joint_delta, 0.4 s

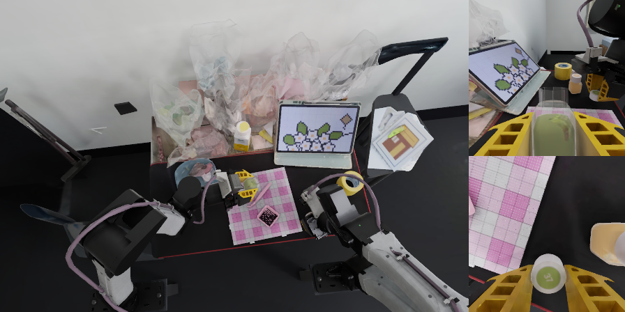R joints 21 53 20 -37 -3 -4, 166 -233 28, 30 18 -94, 43 -90 -4, 28. L joints -42 116 36 76 38 2, 262 -60 116, 18 -98 -6, -98 -18 0, 32. Camera 29 0 882, 39 -2 -92, -9 -100 -1

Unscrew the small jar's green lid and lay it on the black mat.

R507502475509519508489 L500500500500500500490
